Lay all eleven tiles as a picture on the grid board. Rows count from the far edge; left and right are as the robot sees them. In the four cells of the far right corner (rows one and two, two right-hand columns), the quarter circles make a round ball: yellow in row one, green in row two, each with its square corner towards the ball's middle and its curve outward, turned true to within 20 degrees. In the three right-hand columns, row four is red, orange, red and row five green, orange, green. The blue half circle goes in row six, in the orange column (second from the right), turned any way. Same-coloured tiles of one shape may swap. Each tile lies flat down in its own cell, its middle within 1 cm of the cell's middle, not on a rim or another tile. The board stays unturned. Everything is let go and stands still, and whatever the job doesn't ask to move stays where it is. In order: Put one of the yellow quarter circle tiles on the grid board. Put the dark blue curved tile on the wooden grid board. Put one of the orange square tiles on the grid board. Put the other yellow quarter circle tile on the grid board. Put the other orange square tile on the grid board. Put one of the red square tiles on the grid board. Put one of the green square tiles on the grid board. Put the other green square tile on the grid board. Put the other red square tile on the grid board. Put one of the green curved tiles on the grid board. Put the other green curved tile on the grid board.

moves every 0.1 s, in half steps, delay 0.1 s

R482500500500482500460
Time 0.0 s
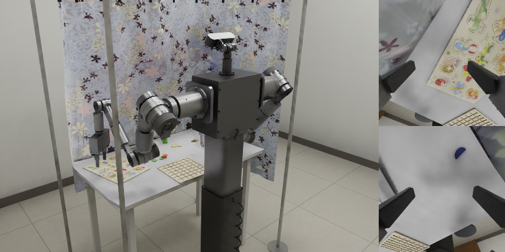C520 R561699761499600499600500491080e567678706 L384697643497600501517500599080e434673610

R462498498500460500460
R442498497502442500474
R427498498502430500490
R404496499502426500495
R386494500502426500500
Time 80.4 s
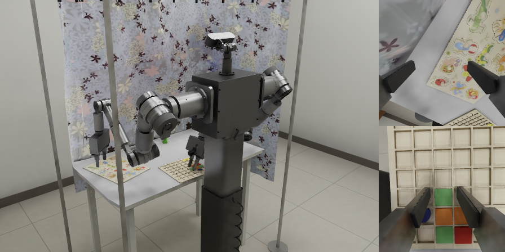C520 R502714663469592477440500580036e583684716 L384697643497600501517500599080e434673610

R469476524500502502500
R451472541500504502500
R427472561500508502500
R410476574499508504500
R402480581499508504500
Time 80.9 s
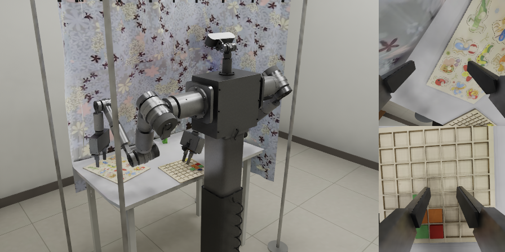C520 R490709673468592477443501582035e576680720 L384697643497600501517500599080e434673610

R402484583499508504500
R402486581499508504500
R404490581498508502500
R402492581498508502500
R402494581499508504500
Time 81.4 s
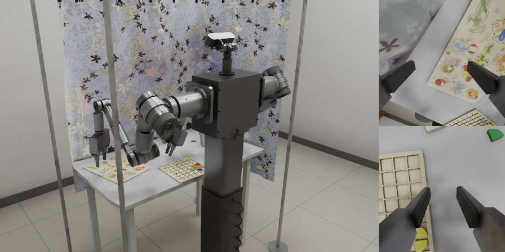C520 R465707694464590478449500586035e564670725 L384697643497600501517500599080e434673610

R405498577499508504500
R408500575498508502500
R420502564498508502500e446456485
R433506552497508504500e455462481
R452514527497506504500
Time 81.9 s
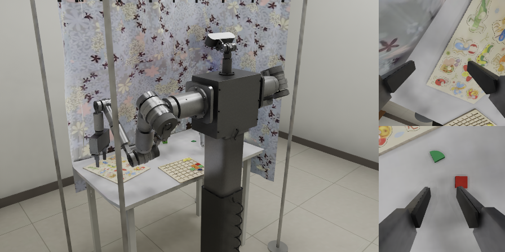C520 R442708713459589479455500589035e551658725 L384697643497600501517500599080e434673610

R470520518500504502500
R484520509
R491516504
R496510501
R498506500
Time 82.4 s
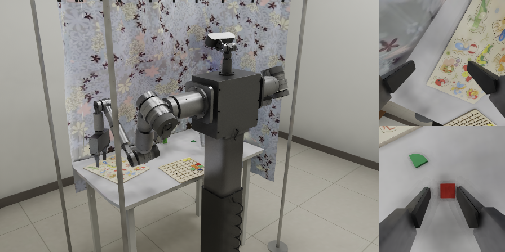C520 R436713717458588480457500590035e547655723 L384697643497600501517500599080e434673610

hold
Re496500489
Re496502491
R499498496
hold
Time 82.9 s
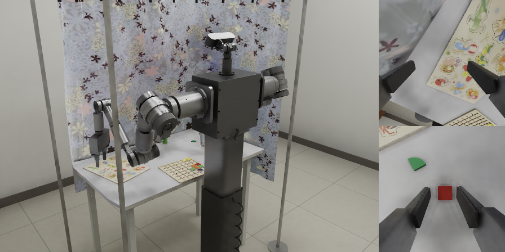C520 R435712718457588480457499590035e547655722 L384697643497600501517500599080e434673610

hold
hold
hold
hold
hold
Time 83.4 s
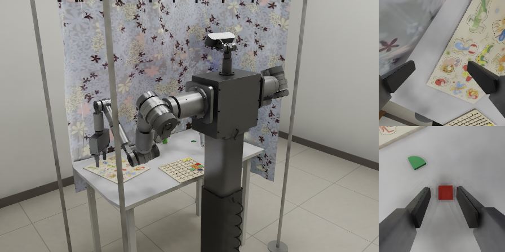C520 R435712718457588480457499590035e546655722 L384697643497600501517500599080e434673610

R496512499
R492524498
R492524500
R491520502
R495512503
R498506500
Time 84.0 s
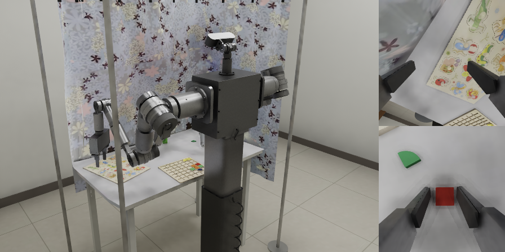C520 R434717718457588480457500590035e545654720 L384697643497600501517500599080e434673610

hold
hold
hold
hold
R500500500500500500482
R500500500500500500482
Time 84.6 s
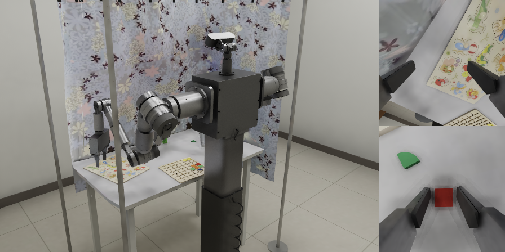C520 R433717718457588480457500590029e545654720 L384697643497600501517500599080e434673610

R500500502500500500493
R500500500500500500494
R500500500500500500494
R500500500500500500494
R500468500500500500504
R500436500
R507416495
R516408489
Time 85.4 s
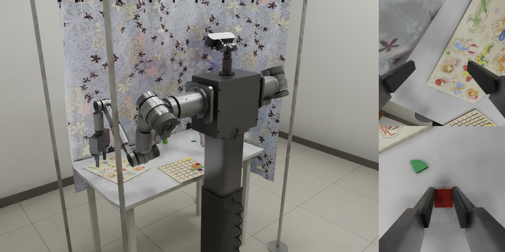C520 R434710716458588479456501590023e545653721 L384697643497600501517500599080e434673610

R509446494
R500484502
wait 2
R502500498e502502500
R512504490e510512502
R526510481e522528502
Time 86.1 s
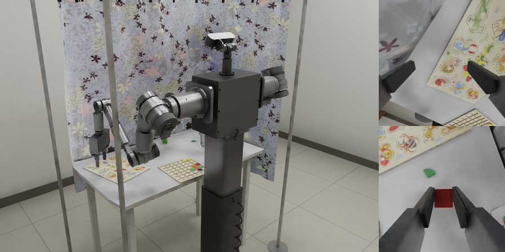C520 R436700715457588480457500590023e546653724 L384697643497600501517500599080e434673610

R541518467500496500500e536542501
R556522456e547554501
R570528445500494502500e559562500
R585532433500492502500e570566498
R599536422500492500500e575566492
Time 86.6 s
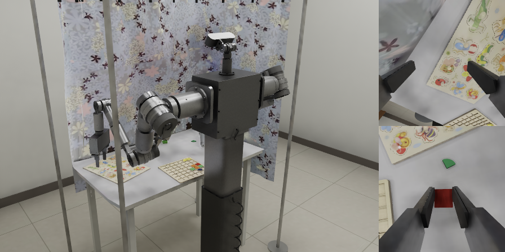C520 R449703704456587478454499589023e557664724 L384697643497600501517500599080e434673610

R609534414500490498500e580564487
R618532409498490498500e580560485
R618528407498490500500e583556484
R618524409498490500500e579548483
R610518418496490497500e571540483
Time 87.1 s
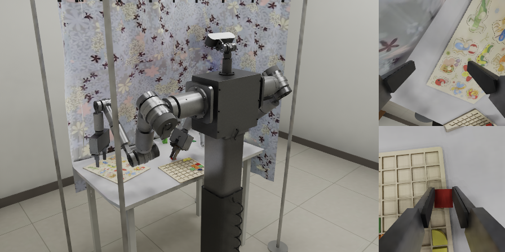C520 R477710681458587474446500584023e576679721 L384697643497600501517500599080e434673610

R595514431498490498500e558530483
R572508447498494500500e545522487
R545504468e528512491
R519502487e511504496
R505502497
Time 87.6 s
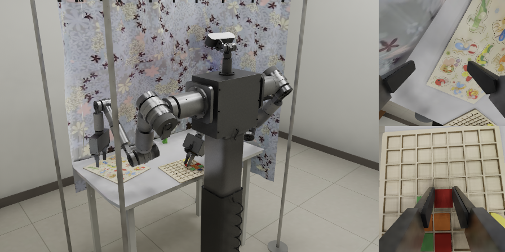C520 R495712668461587470442502581023e588685718 L384697643497600501517500599080e434673610

hold
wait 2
R504504503
R505506505
R505508505
R505506503
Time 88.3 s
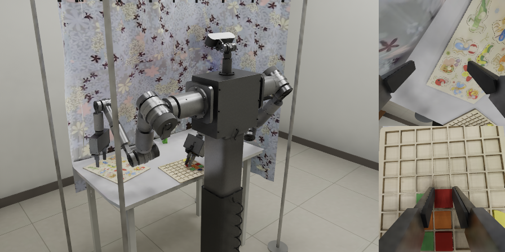C520 R496713668461587471442502582023e589686718 L384697643497600501517500599080e434673610

R505504503
R505504503
R504504501
hold
hold
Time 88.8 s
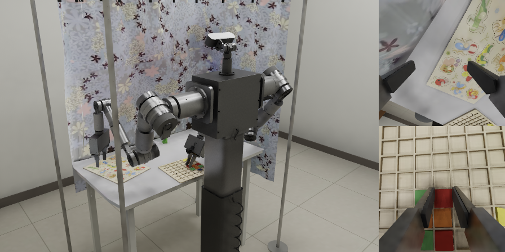C520 R497715669461587471442502582023e591686718 L384697643497600501517500599080e434673610

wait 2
R495492497
R489486492
R493492496
R496496499
R504504503
R507508505
R507506504
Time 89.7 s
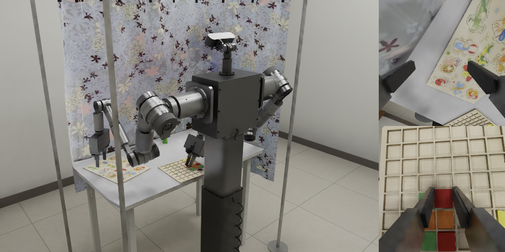C520 R497714668461587470442502581023e590686718 L384697643497600501517500599080e434673610

R505504503
hold
hold
hold
hold
R498502500
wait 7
R500500500500498500514
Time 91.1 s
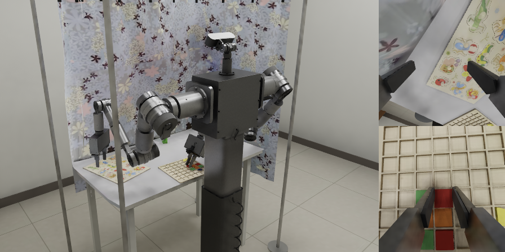C520 R497714669461587471442502582023e591686718 L384697643497600501517500599080e434673610

R500500500500498500508
R493492503
R489482504
R465478513500504498513
R439474520500510498514
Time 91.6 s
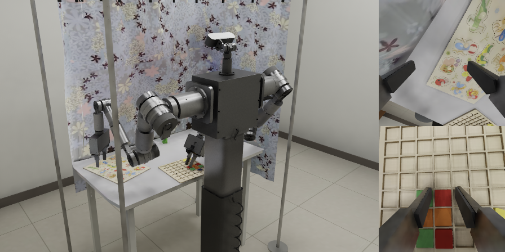C520 R496713669462588470442502581036e588685719 L384697643497600501517500599080e434673610

R413474528502514500500
R398476533502514500500
R391482534502516500500
R389484533502518500500
R392488532500516500500
